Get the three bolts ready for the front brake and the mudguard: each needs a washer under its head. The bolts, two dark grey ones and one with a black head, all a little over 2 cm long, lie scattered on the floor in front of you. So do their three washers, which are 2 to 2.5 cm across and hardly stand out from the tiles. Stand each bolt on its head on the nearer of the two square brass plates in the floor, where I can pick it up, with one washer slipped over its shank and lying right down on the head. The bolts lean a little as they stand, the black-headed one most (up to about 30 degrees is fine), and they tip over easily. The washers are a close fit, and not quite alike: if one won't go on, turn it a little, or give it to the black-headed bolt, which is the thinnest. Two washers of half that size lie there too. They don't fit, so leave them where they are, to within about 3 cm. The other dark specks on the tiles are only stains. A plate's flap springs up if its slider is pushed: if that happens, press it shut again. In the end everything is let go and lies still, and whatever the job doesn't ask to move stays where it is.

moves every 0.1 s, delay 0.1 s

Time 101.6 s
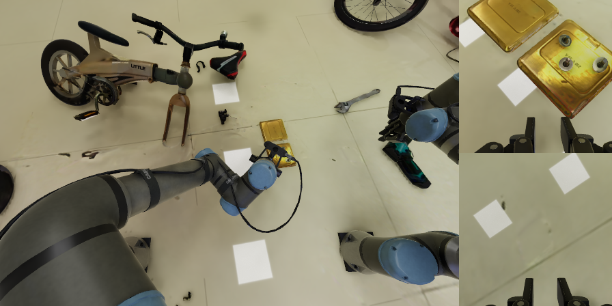C569 R653663332500600499540501592026 L536691308536584541575500434027

L470501474507525493500
L478501481505518495500
L490500491503508497500
L496500496501504499500
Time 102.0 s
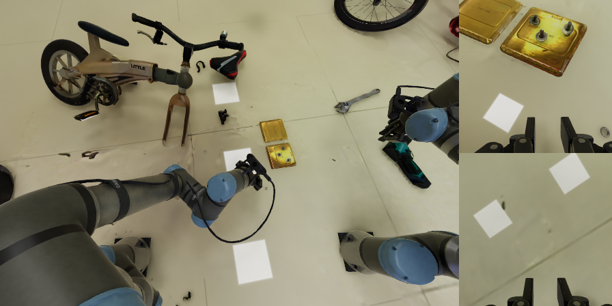C569 R653663332500600499540501592026 L529691302549579537560500420027

hold
hold
hold
hold
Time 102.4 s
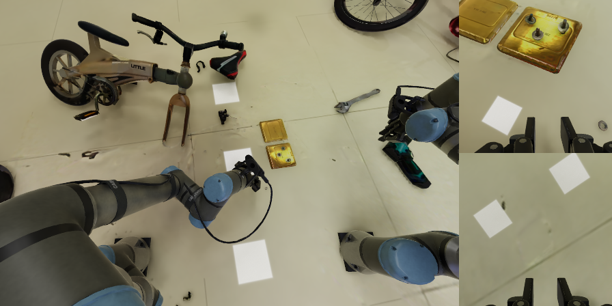C569 R653663332500600499540501592026 L529691302549579536560499420027

hold
hold
hold
hold
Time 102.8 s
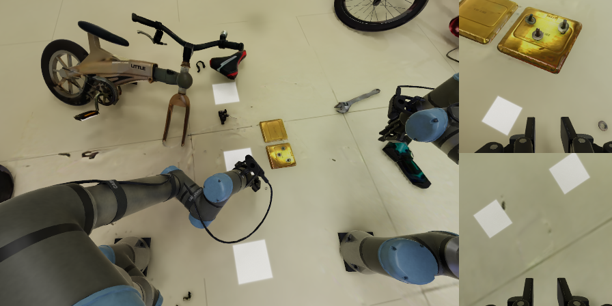C569 R653663332500600499540501592026 L529691302549579536560500420027

hold
hold
hold
hold
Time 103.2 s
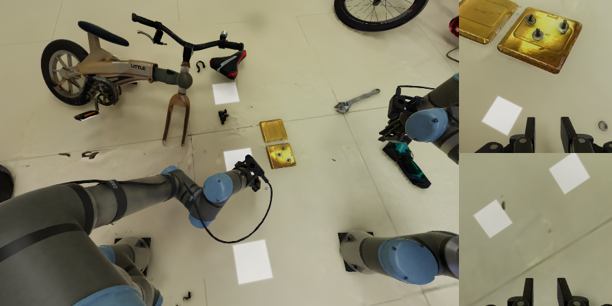C569 R653663332500600499540501592026 L529691302549579536560500420027

hold
hold
hold
hold
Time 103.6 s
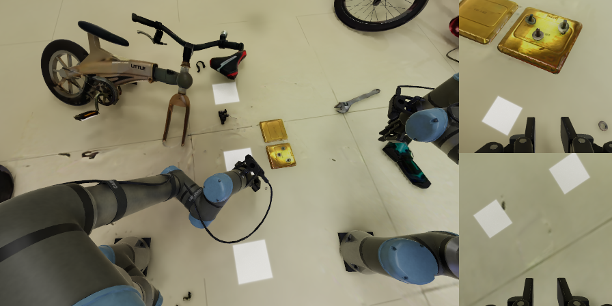C569 R653663332500600499540501592026 L529691302549579536560500420027

done
